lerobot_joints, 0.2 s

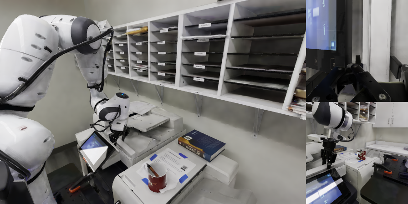R joints 19 29 8 -133 38 167 83, 466 247 58, 2 26 -97, 100 -9 -1, 52. Camera 11 -460 616, 70 63 -34, 67 -74 -1
{"j1.pos": 19.0, "j2.pos": 28.8, "j3.pos": 8.3, "j4.pos": -133.3, "j5.pos": 37.9, "j6.pos": 167.1, "j7.pos": 83.4, "grip.pos": 59}

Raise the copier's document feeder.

{"j1.pos": 19.2, "j2.pos": 31.1, "j3.pos": 8.1, "j4.pos": -131.7, "j5.pos": 37.7, "j6.pos": 168.0, "j7.pos": 83.4, "grip.pos": 14}
